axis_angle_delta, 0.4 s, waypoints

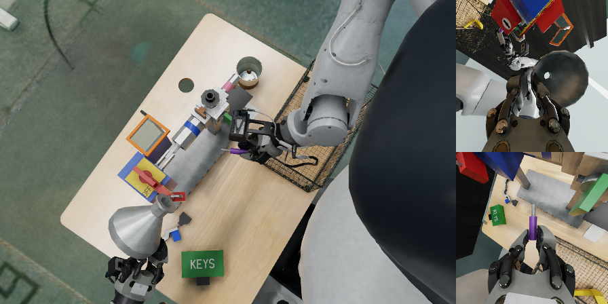R 285 -74 207, 48 48 -73, 39 -86 -31, 15. L 331 201 327, 16 -99 0, 76 12 64, 3. Camera 220 101 1107, 11 -17 -98, -84 -54 0

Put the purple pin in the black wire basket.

right position: -5.3 -11.2 -5.6; rotation: -0.25 0.01 0.97 28.3; gripper: 0.0
left position: 0.0 0.0 0.0; rotation: -0.05 -0.38 -0.92 0.1; gripper: 0.0
